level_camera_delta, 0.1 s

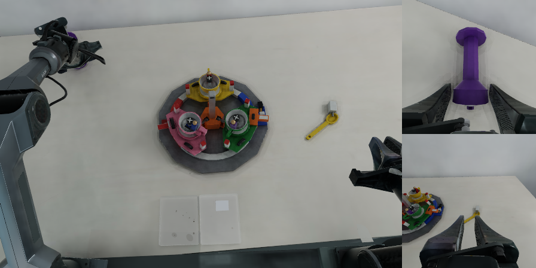R 297 473 200, -5 42 90, 100 2 4, 18. L -396 667 572, -28 81 52, 88 0 47, 64. Camera 695, -4 90 43, 100 4 0

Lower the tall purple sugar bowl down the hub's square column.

R500500500500500500499 L500504502500501501501
